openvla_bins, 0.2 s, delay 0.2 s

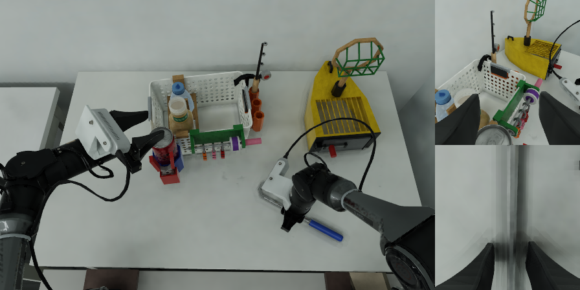R 194 171 846, 3 45 89, 52 -77 37, 26. L -130 -36 635, 77 -40 50, 61 71 -37, 49. Camera 854, -3 -44 -90

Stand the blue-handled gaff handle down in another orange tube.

128 129 128 127 128 128 65 128 128 128 128 128 128 140
